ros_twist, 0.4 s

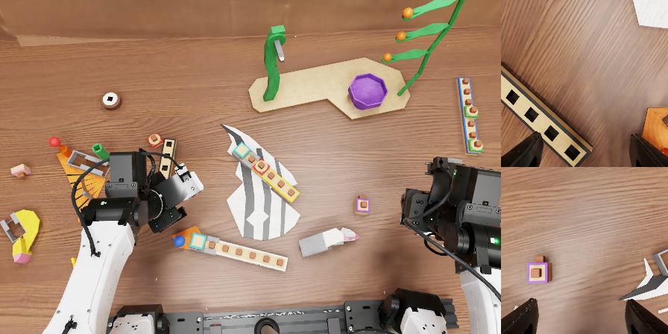R 212 -295 175, 48 -9 -87, -18 -98 0, 57. L 266 204 106, 34 -23 -91, -85 -49 -20, 57. Camera 44 46 888, 34 -2 -94, -6 -100 0

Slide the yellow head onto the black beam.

right_twist: {linear: {x: 0.000, y: 0.000, z: 0.000}, angular: {x: 0.00, y: 0.00, z: 0.00}}
right_gripper: {position: 0.057}
left_twist: {linear: {x: 0.079, y: 0.035, z: -0.001}, angular: {x: -0.25, y: -0.15, z: 0.62}}
left_gripper: {position: 0.057}
